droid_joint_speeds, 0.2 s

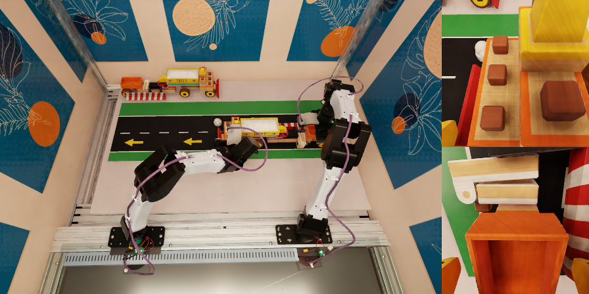R joints -15 124 108 -74 0 -102, 403 -417 78, -1 -1 -100, 100 -5 -1, 86. L joints -59 120 80 -11 -47 -42, 362 -54 83, 85 1 -53, 1 -100 0, 92. Camera -166 -1 943, 50 -1 -87, -1 -100 0

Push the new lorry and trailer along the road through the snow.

[0.00, 0.00, -0.01, 0.01, 0.00, 0.00, 0.08, 0.00, -0.01, -0.01, 0.00, 0.00, 0.00, 0.00]
